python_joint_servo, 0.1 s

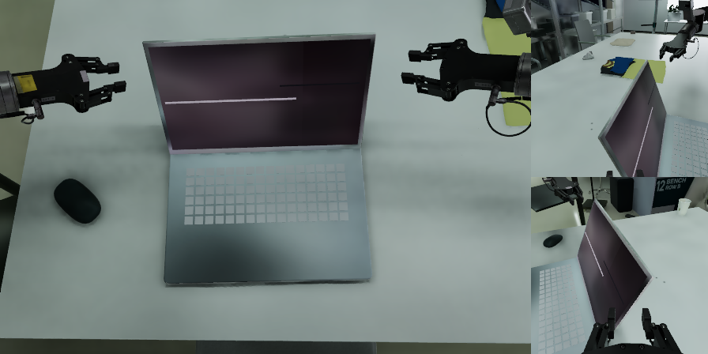R joints 75 59 -90 -71 69 -4 55, 535 -184 233, 30 88 -36, 95 -32 0, 32. L joints -74 66 90 -70 -70 -4 -58, 523 271 222, 39 -84 -38, -91 -42 1, 29. Camera 138 4 864, 33 4 -94, 3 -100 -4
right.servo_j([1.306, 1.033, -1.574, -1.238, 1.212, -0.065, 0.951])
right.gripper.move(0.032)
left.servo_j([-1.288, 1.154, 1.570, -1.214, -1.216, -0.077, -1.019])
left.gripper.move(0.029)

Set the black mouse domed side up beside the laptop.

right.servo_j([1.285, 1.056, -1.536, -1.221, 1.193, -0.057, 0.987])
right.gripper.move(0.034)
left.servo_j([-1.291, 1.177, 1.565, -1.223, -1.220, -0.080, -1.034])
left.gripper.move(0.030)
